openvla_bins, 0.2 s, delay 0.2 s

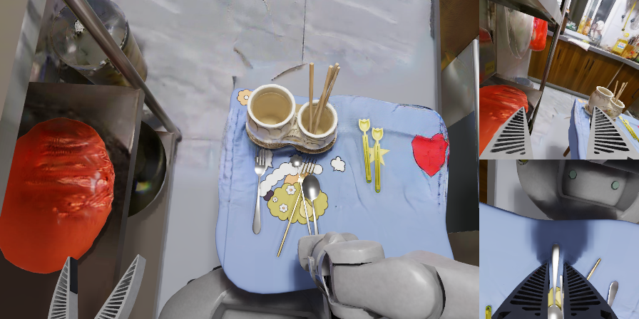R 159 174 810, 6 9 99, -99 10 5, 25. L -211 163 623, 12 -81 57, 93 -11 -35, 119. Camera 857, -7 -22 -97

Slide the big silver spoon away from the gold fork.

128 128 128 128 128 128 21 128 128 128 128 128 128 253
